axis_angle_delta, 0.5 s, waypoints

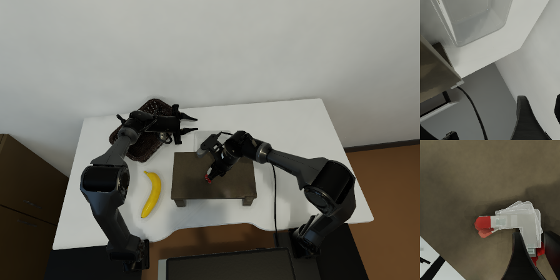R 243 -18 137, 9 22 -97, 72 -69 -9, 24. L 410 62 198, 25 -84 -48, 90 2 44, 29. Camera -108 25 924, 52 -2 -85, -7 -100 -2

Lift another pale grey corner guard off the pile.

right position: 0.1 -0.1 0.0; rotation: 0.17 -0.01 -0.99 0.2; gripper: 0.7
left position: 0.0 0.1 0.0; rotation: 0.09 -0.14 0.99 0.1; gripper: 3.0
